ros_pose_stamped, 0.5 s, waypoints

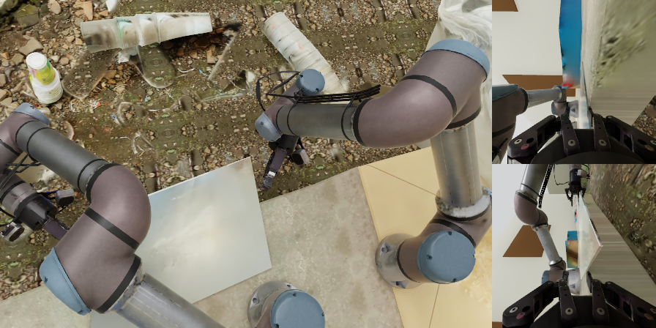R 315 104 197, -75 66 2, -2 0 -100, 41. L 306 596 202, -83 -55 0, 0 1 -100, 40. Camera 160 386 1232, 21 -23 -95, -33 -93 15
right_pose: {position: {x: 0.3153, y: 0.1044, z: 0.1969}, orientation: {x: -0.641, y: -0.284, z: 0.296, w: 0.649}}
right_gripper: {position: 0.0407}
left_pose: {position: {x: 0.3057, y: 0.5959, z: 0.2020}, orientation: {x: -0.333, y: -0.624, z: 0.622, w: 0.336}}
left_gripper: {position: 0.0401}

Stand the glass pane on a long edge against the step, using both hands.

right_pose: {position: {x: 0.3196, y: 0.1311, z: 0.1744}, orientation: {x: -0.641, y: -0.287, z: 0.293, w: 0.649}}
right_gripper: {position: 0.0399}
left_pose: {position: {x: 0.2988, y: 0.5688, z: 0.1787}, orientation: {x: -0.334, y: -0.624, z: 0.622, w: 0.336}}
left_gripper: {position: 0.0405}
